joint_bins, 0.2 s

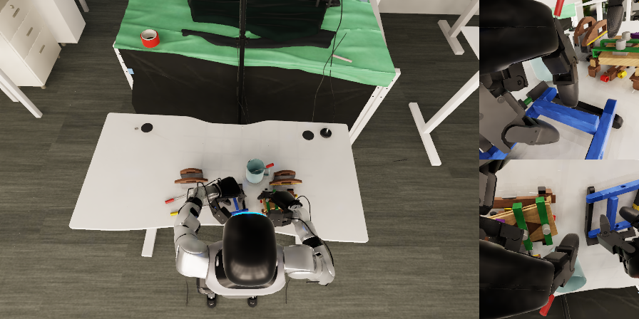R joints 5 -35 14 -13 -28 -3 22, 227 -96 89, -17 48 -86, 86 50 11, 100, tips -5 22 130, -8 141 125, -44 44 62. L joints -41 20 -40 53 65 -46 17, 291 29 37, 3 -13 -99, -25 96 -13, 29, tips 16 -64 130, 15 -97 133, -33 -36 59. Camera -133 37 1129, 50 -3 -87, -1 -100 2

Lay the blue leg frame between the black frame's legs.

128 128 128 128 128 128 128 255 128 128 128 128 128 128 128 128 128 128 128 128 127 128 128 128 66 128 128 128 128 128 128 128 128 128
